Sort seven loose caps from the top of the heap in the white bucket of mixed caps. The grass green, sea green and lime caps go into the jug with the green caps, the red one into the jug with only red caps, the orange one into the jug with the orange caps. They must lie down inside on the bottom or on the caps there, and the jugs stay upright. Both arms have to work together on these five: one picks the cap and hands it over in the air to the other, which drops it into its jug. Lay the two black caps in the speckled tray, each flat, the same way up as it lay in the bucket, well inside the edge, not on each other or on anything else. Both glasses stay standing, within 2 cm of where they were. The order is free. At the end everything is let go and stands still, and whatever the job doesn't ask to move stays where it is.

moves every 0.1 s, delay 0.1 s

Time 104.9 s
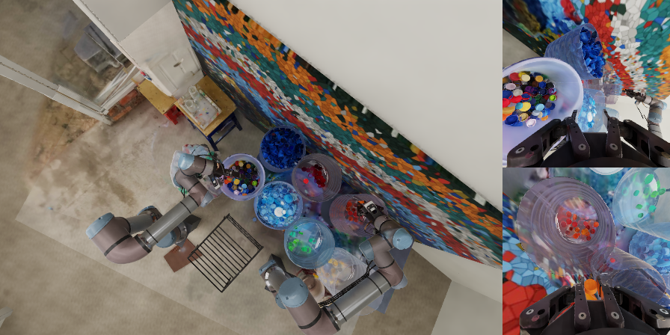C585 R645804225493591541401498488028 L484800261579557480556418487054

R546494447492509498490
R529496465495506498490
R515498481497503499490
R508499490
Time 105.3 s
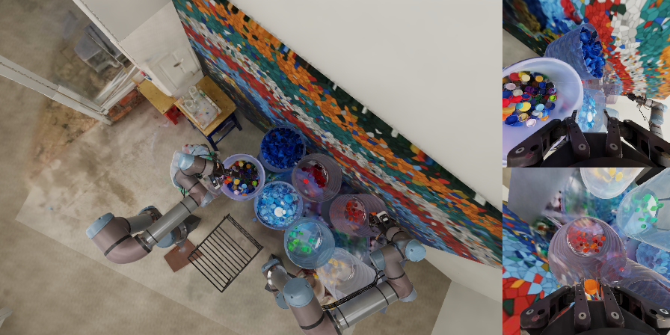C585 R657802211498594535400499497028 L484800261579557480556418487054

R504500495
R502500498
hold
hold
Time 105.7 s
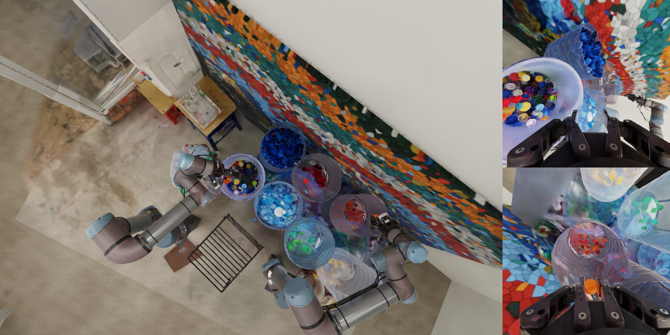C585 R659802209499594534400500498028 L484800261579557480556418487054

hold
hold
R499507500493500500490 L500505499498498503486
R499513499486500500490 L501511498497497506486
R499518499480500500490 L501517497495495509486
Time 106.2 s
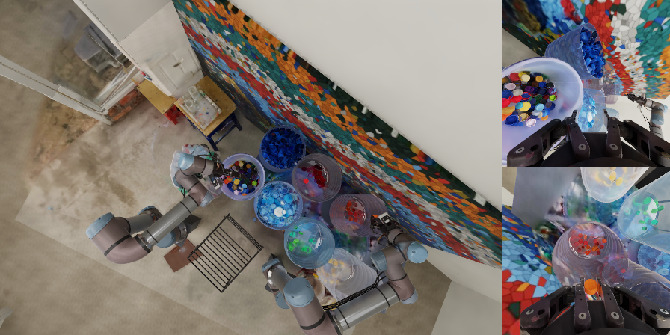C585 R659802209499594533400500498028 L484800261579558480556418487054

R499522499476500499490 L502521496494493511490
R499523499474500499490 L502522495493492513494
R499524499472500499490 L502523495493491513500
R499524498472500499490 L501524495492490514500
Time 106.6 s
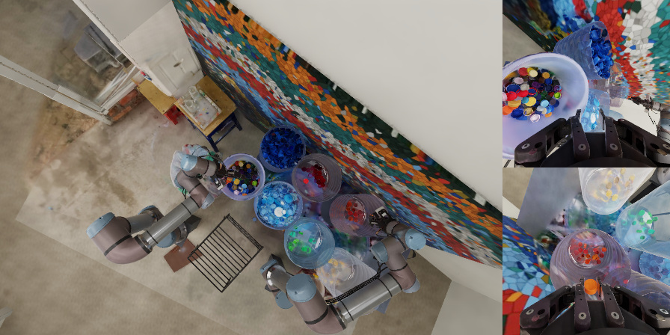C585 R659807208500599515400500498028 L484805260575563482564423494040

R500524498472500499490 L501524495492490515500
R500524498472500499490 L501524495492489515500
R500524498472500500490 L501524495493489515500
R499524499471500500490 L502523495493488515500
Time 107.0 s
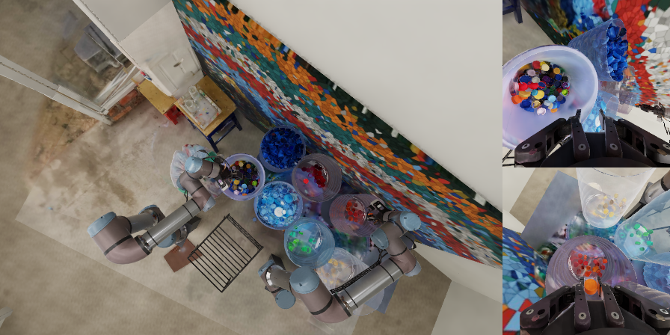C585 R659813208500600491400500498028 L484811259568571483573431504040

R499524499471500500490 L502523495493488516500
R499523499471499499490 L502523495494487516500
R499523499471499499490 L502523495494487516500
R500517499478499499532 L502524496494486516500
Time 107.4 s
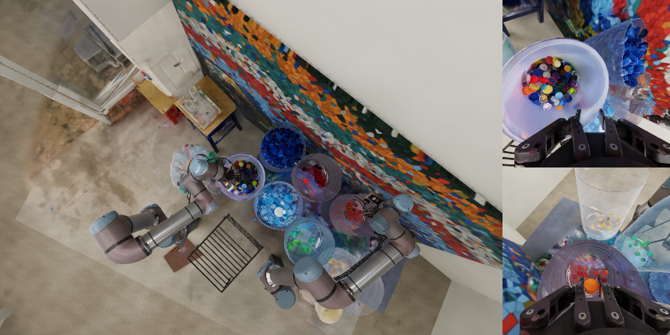C585 R659818207500596470400500498028 L485816258561578485579440514040

R500512500485500499532 L501524496494486516500
R500507500492500500532 L501524496494485516500
R499504500496500500532 L501524496495485516500
R499497501505500500522 L502524496495485516500
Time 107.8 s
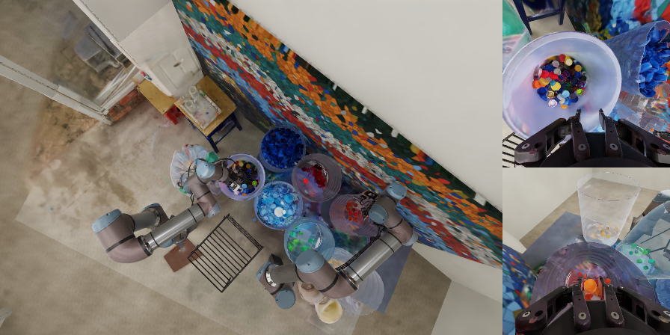C585 R659822207501589454400500498044 L485822257551585487584454528040

R499490502513500500509 L502524495496484516500
R499484502520500500500 L502524495496484516500
R500479502525500501500 L502524495497483516500
R500477502527500501500 L502524496496483515500
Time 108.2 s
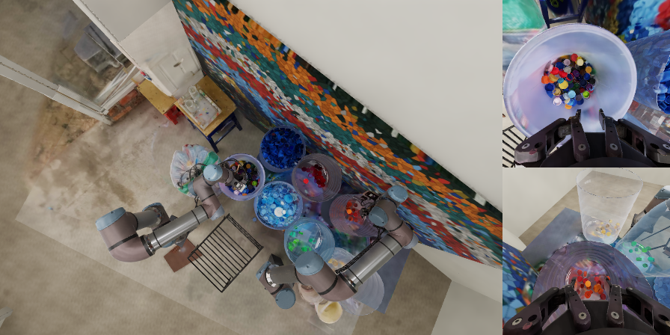C585 R659820207501592461400500498059 L485828256540591490585467541040

R500476502528500501500 L502524496496483513500
R500475502529500500500 L502523496496483512500
R500475502529500500500 L502523496496483510500
R500475502529500500500 L502523495496483509500
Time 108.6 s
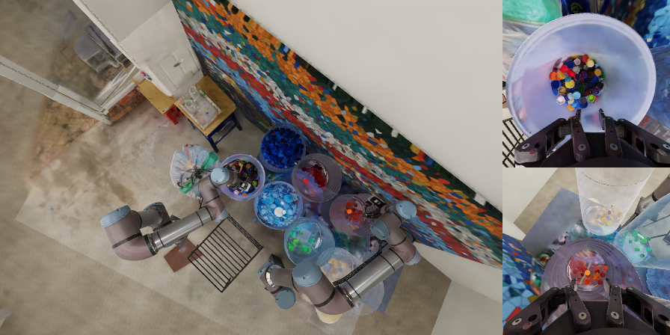C585 R659815208500598482400499498059 L486833254531595492582478554040

R500474503529500500500 L503524495497483509500
R499474503529500500500 L503524495497483508500
R499474503529500500500 L502525495497483508500
R499474502529500500500 L502525495497483507500
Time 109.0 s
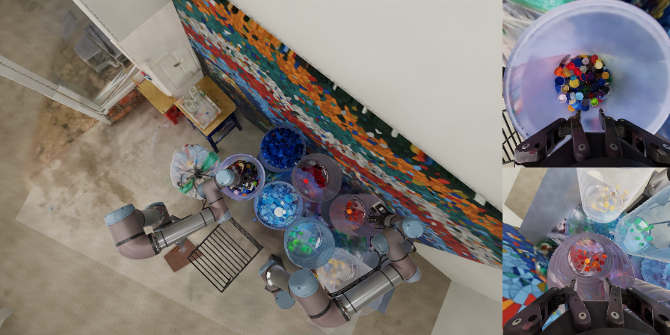C585 R659810208499600503400500498059 L486838254526596493575484564040

R500474502529500500500 L502525495496483506500
R494479503523498500500 L502525495496484505500
R488485505517496501500 L503525495496484504500
R483491506511495501500 L503525495496484503500
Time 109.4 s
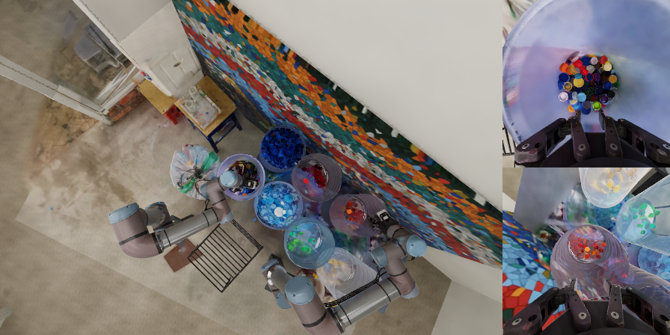C585 R658804209499596528400499498059 L487844252521598493565491575040

R480495506507494501500 L503524495496484503500
R484497505505495501500 L502519497497488502500
R484498505504496501500 L502517497497489500500
R484498505503496501500 L502516497497490499500
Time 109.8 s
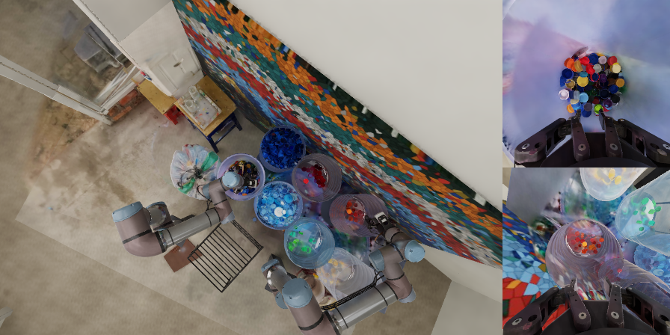C585 R654802210497594535400499494059 L487850251520598493555495583040

R484499505503496501500 L502516497497490498500
R484499506502496501500 L503516497497491497500
R484499505502496501500 L502516497497491497500
R485499505502496501500 L502515498497492497500
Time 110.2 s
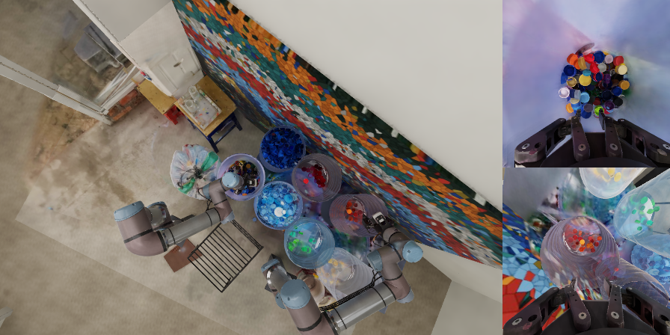C585 R652802211495593537400498491059 L488853250521597492549496587040

R487499504502496501500 L502512498497493498500
R488499504502497501500 L502511498497494498500
R489499503502497501500 L502510498497494498500
R490499503502497500500 L501510499498495498500
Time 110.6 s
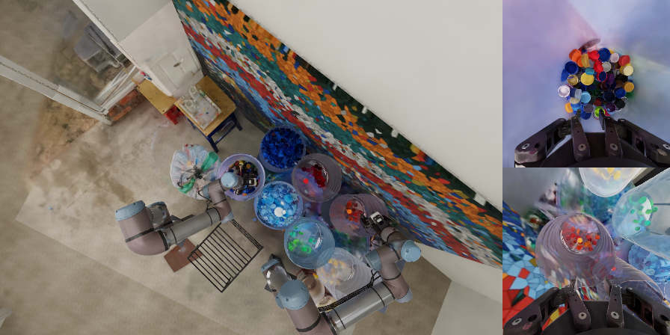C585 R648802213493592538401497488059 L488856250525597491543497590040

R491499503501497500500 L501509499498495499500
R491499503 L501509499498496499500
R492499503501498500500 L501508499498496499500
R492499502 L501507499498497499500
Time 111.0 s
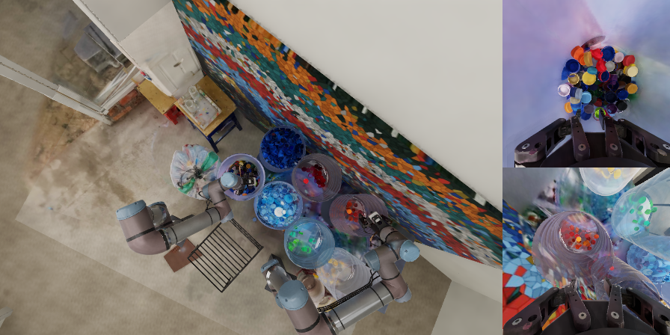C585 R647802213492592538401497486059 L489858250526596491540498592040

R493500502 L501507499499497499500
R493500502501498501500 L501506499499497499500
R494499502 L501506499499497499500
R494499502 L501505499
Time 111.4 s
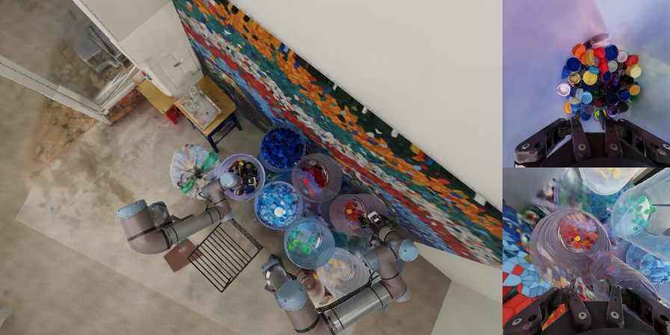C585 R645802214491592538401497485059 L489859249527596490537499593040

R494499502 L501505499
R495499502502499500500 L501505500499498500500
R495499502 L501505500499498500500
R494499502502498500500 L501505500499497499500
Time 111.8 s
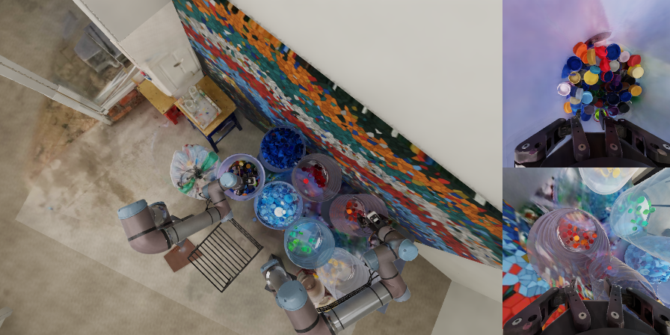C585 R644802214490592539401496484059 L489860249528595490536499593040

R495499502 L501505500499497499500
R495499501 L500506499499497499500
R495499501 L500506499
R495499501 L500505499
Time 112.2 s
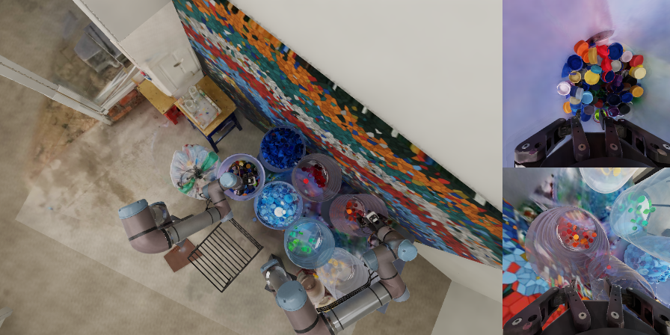C585 R643802214490591539402496483059 L490861249529595490534500594040

R496499501 L500503500
R497499501 L500502500
R498499501
R498499501
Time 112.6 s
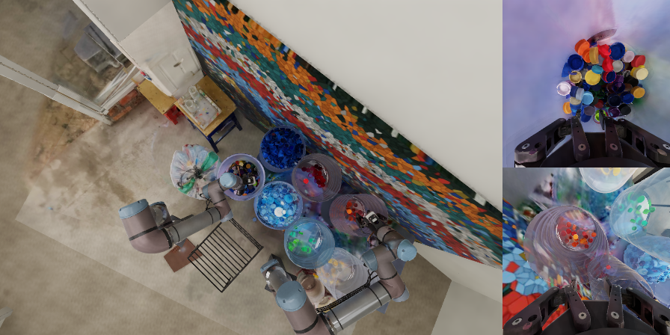C585 R642802214489591539402496482059 L490862249529595490533500595040

hold
hold
hold
hold
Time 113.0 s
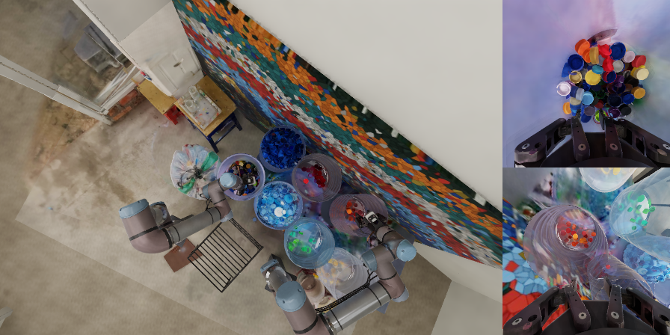C585 R642802215489591540402497482059 L490862249529595490532500595040

hold
R495500501501498501500 L502505500
R489500503501496501500 L504511499
R483500505502495501500 L506516499
R479501506502494502500 L507520498
R477501507503494502500 L507522498
R479501506502494502500 L507520498
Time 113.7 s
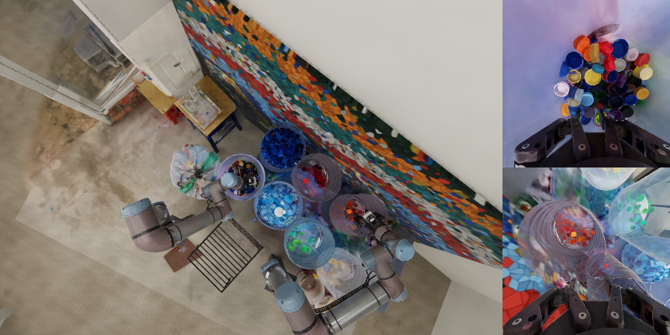C585 R639802215488591541402496479059 L491865249529595490532500595040

R479501506502494502500 L506519498
R479500506502494502500 L506518498
R479500506502494502500 L505515498
R478500507503494502500 L505514498
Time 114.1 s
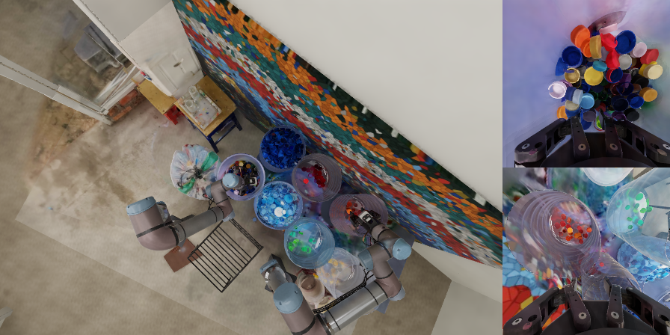C585 R634802217484589542404495474059 L492870248529595490532500595040

R478500507503494502500 L507509499
R478500507503494502500 L509506500
R478501507502494502500 L508503501
R477501506502494502500 L507501501
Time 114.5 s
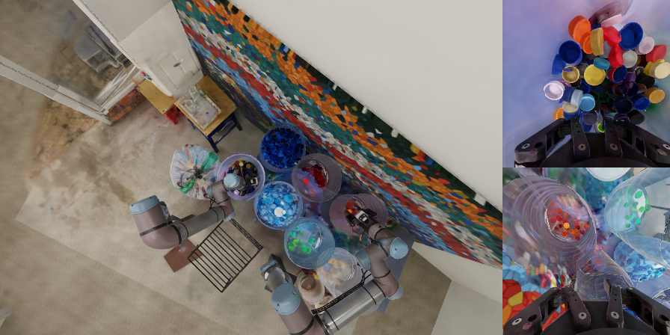C585 R628802219480588543405494468059 L493873248529595490532500595040

R477501507502494502500 L505500501500500500460
R476500507503494502500 L503500501500500500460
R476500507503494502500 L502499500500500500460
R476500507503493502500
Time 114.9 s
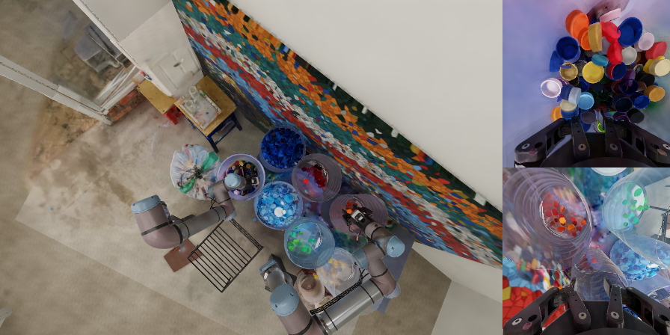C585 R623802221477587544407494463059 L495873248529595490532500595036

R476500507503493502500 L501499500500500500469
R476500507503493502500 L501499500500500500469
R479500506502494501500 L500500500500500500469
R479501506502494501500 L500496500
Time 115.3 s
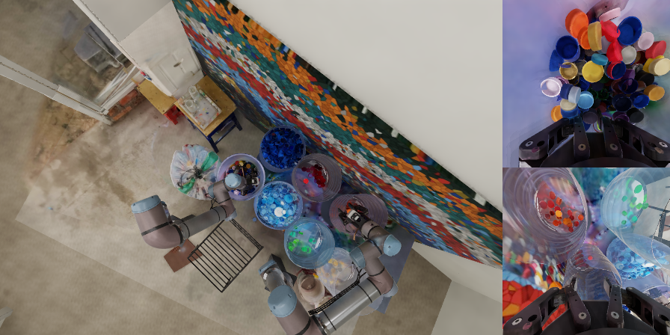C585 R617802222473585545409494458059 L495873248529595490532500595031

R479501506502495501500 L500492500
R479501506502494502500 L499486500
R478500507502494502500 L498481501500499500490
R478500507502494502500 L497478501
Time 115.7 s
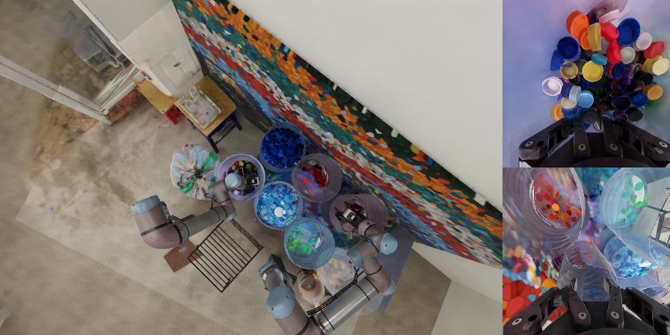C585 R612802224470584545412494454059 L495872248529595490532500595031

R478500507503494502500 L495477503499495502490
R477500506503494502500 L494477505499493504490
R477500506503494502500 L493476507499490505490
R477500506503494502500 L493476508499489506490
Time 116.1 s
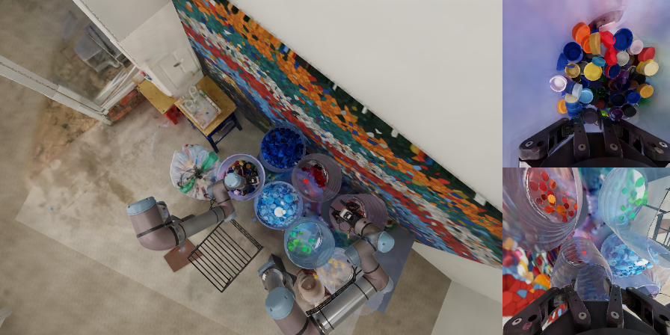C585 R608802226467583545414493450059 L494868248528595490530501595031

R478501506502494502500 L493477508499489506490
R478501507502494502500 L492477508499488506490
R478501507502494502500 L492477508499487507490
R477500507502494502500 L492477509499486507490
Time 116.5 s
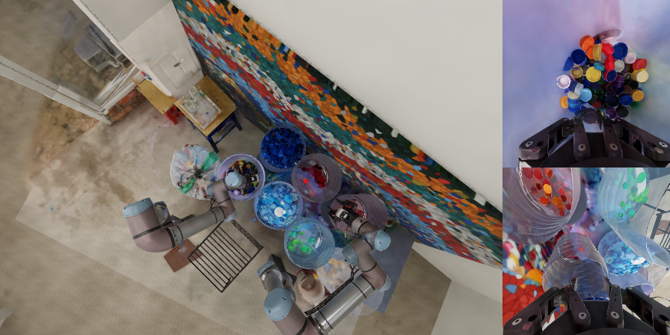C585 R602802227463581545417493445059 L492862250524597491520504598031

R478500507503494502500 L492478509499486507490
R478500506503494502500 L492478509500486507490
R478500506503494502500 L492477510501486506490
R477500506503493502500 L492477510501485506490
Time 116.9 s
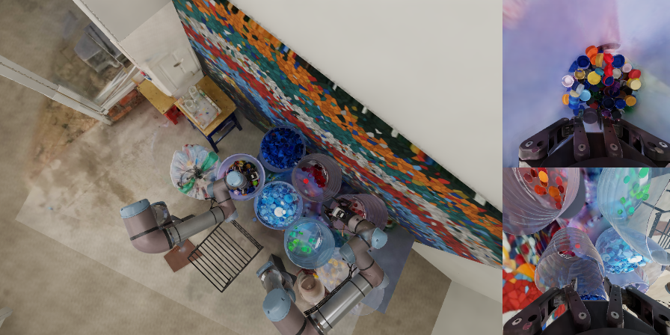C585 R597802229460580545420493441059 L491857252519598493510505599031

R478500506502494502500 L493477510502485506490
R477500507502494501500 L493478509502485506490
R477500507502494501500 L493478509502484506490
R477501507502494502500 L493477510502484506490
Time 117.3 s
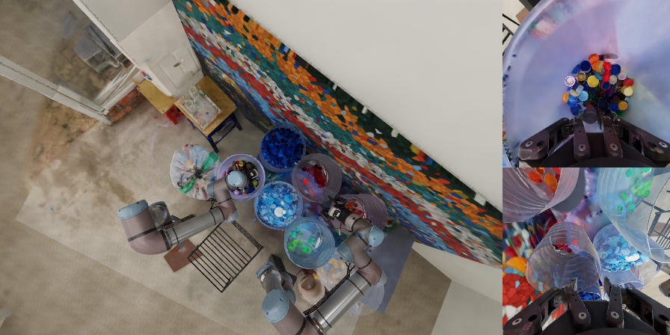C585 R591802231456578545423494436059 L489851255514599496496504600031

R478501507502494502500 L493478510502484505490
R478501506503494502500 L493478510503484505490
R478501507503493502500 L493478510503484504490
R478501507503493502500 L492477510503484504490
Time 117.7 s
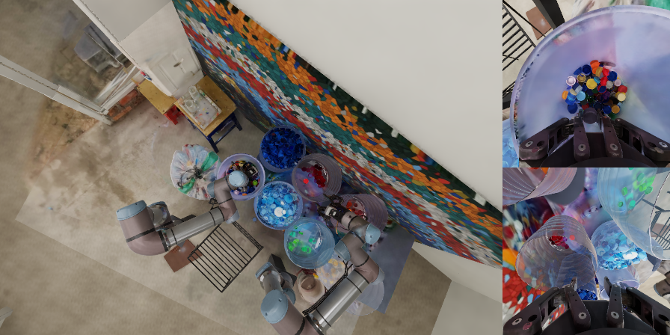C585 R586802232453577544427494432059 L487846257509600500482502598031

R478501507502494502500 L493478510503484504490
R478501507502494502500 L493477510503484503490
R478501507502494502500 L493478510503483502490
R478501507502494502500 L493477510503483501490
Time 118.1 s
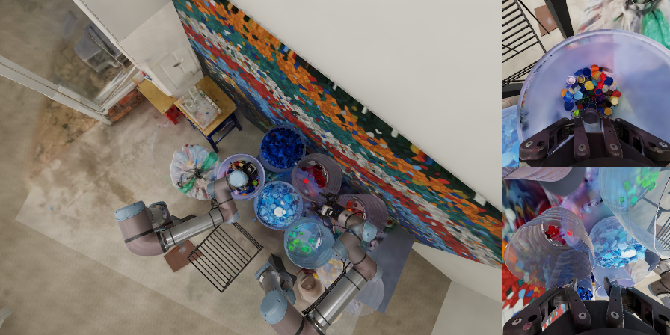C585 R580802234450575543431495428059 L486841259506600503469499595031

R478502506502494502500 L493478510502484501490
R482502505502495502500 L493478510502484500490
R485502504501496501500 L493478510502484499490
R488502503501496501500 L493478510502484498490
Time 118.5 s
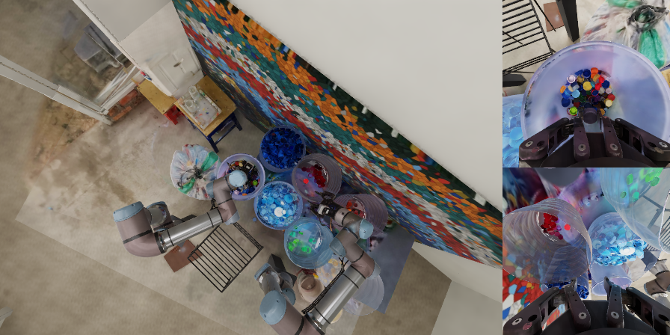C585 R575802235447573542434496425059 L484836262504600506457497590031

R490501503501497501500 L493478511502484497490
R491501503501497501500 L493477511502484497490
R492501503 L493478511501484497490
R492501503501498501500 L493478511501485497490
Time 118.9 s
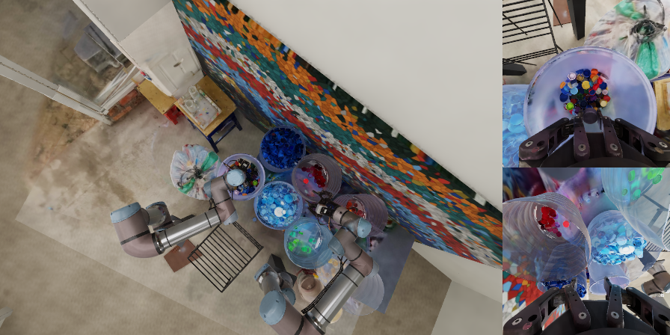C585 R573802236445573542436496423059 L483831264505600508445496583031

R492501503 L492478511501485497490
R492501503501498501500 L492477511501485497490
R492501503 L493478510501485497490
R492501503501497501500 L493478510501486497490
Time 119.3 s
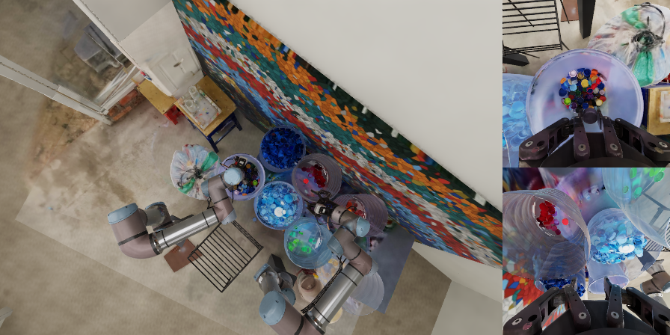C585 R571802237444572542438497422059 L481826266506599510435497576031

R492501503500497501500 L493478510501486497490
R492502502500497501500 L493478511501486497490
R492501502 L493478511501487497490
R493500502501498501500 L493479510501488497490
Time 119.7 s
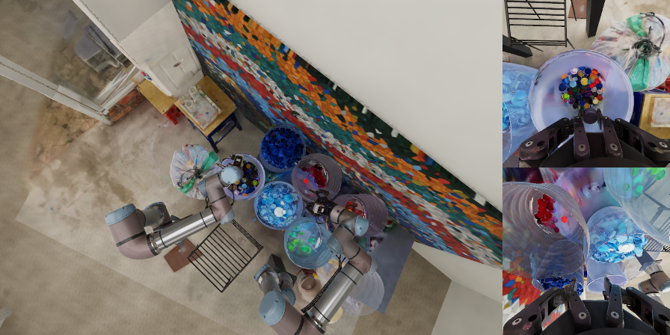C585 R569802237443571541439497420059 L480821269507599511426498568031

R494500502 L494483508501490497490
R495500502 L495484508501493498490
R495501502501498501500 L495486507501495498490
R495501502 L495486507501496498490
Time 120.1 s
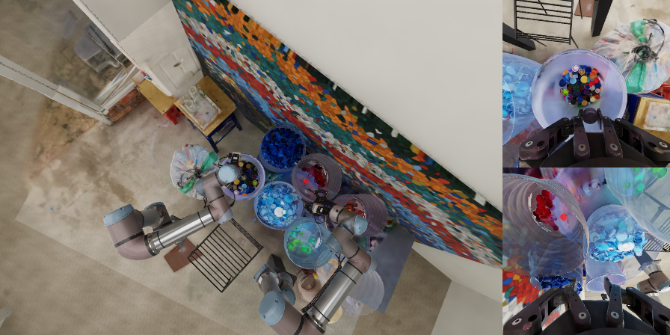C585 R567802238442571540441497420059 L478816271508599512421499561031

R495501502 L495487506501497499490
R495501502 L495488506501497499490
R495501502 L496489506
R496501502500499500500 L496489505
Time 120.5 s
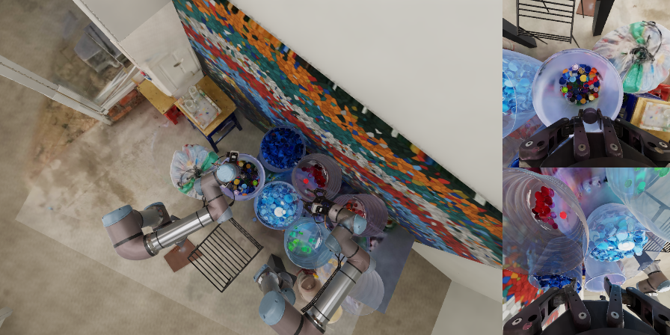C585 R566802238441570540442498419059 L478814272509599513419499559031

R497501502 L497490505501498499490
R497502501 L497491504
R497501501500499501500 L497492504
R498501501 L497493504
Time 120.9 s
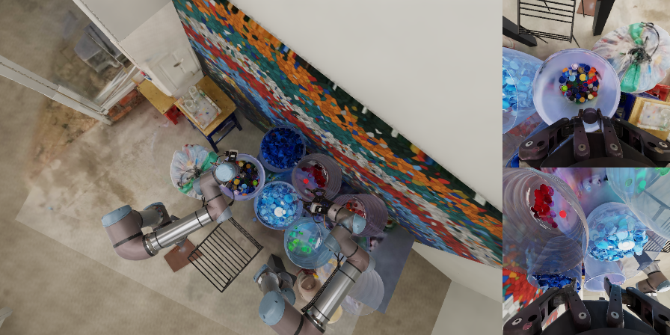C585 R565802239441570540442498418059 L477811273509599514418499558031

R498501501 L497493503
R498501501 L497494503501499499490
R498501501500499500500 L498494503
R498501501 L498495503
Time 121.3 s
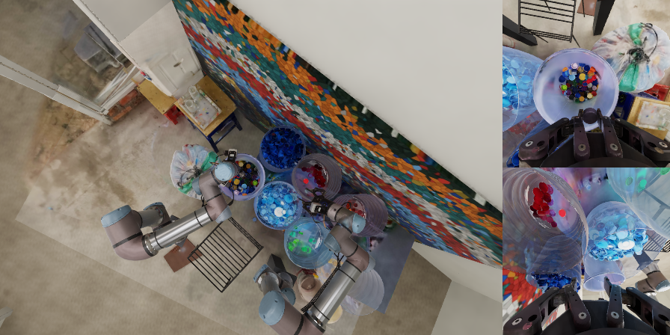C585 R564802239440570540443497418059 L476810274509598514418499557031

L498495503
L498495503
R499500501 L498495502
L498495502500499499490
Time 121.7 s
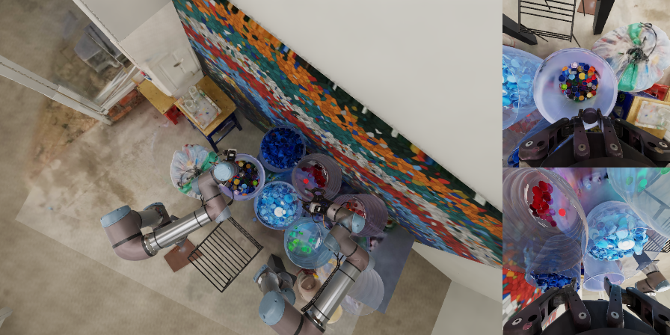C585 R564802239440570539443498418059 L476809275510598515418500557031

R499500501 L498495502
R499500501500499500500 L498495502
L498495502
L498495502
